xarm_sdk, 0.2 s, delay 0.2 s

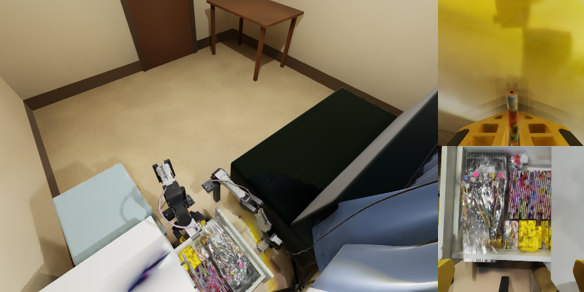R 281 -200 627, 48 1 -88, 2 -100 0, 94. L 518 245 16, 16 13 -98, -98 -5 -17, 6. Camera 586 -286 1636, -49 39 -78, 63 78 0
right.set_servo_cartesian([281.3, -199.6, 627.4, -179.8, -28.9, 0.9])
right.set_gripper_position(850)
left.set_servo_cartesian([518.1, 244.9, 16.3, -170.0, 7.1, -85.8])
left.set_gripper_position(52)

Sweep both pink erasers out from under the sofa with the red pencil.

right.set_servo_cartesian([281.4, -199.5, 627.6, -179.8, -29.0, 0.9])
left.set_servo_cartesian([516.1, 245.8, 30.2, -168.7, 8.0, -79.1])
left.set_gripper_position(0)
